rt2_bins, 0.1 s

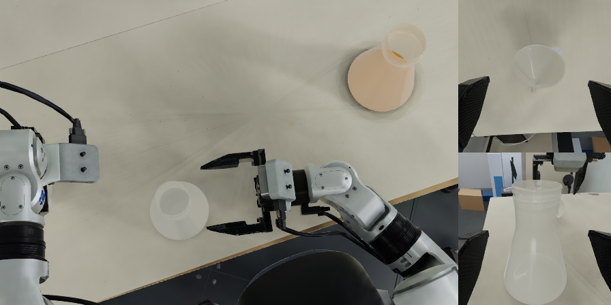R 224 27 99, 27 96 0, 96 -27 0, 78. L 342 244 81, 5 16 -99, -96 27 0, 83. Camera 93 55 933, 21 -9 -97, -37 -93 0

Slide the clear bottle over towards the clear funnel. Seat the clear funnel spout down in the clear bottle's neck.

0 130 135 128 127 129 128 34 129 129 121 127 128 126 0
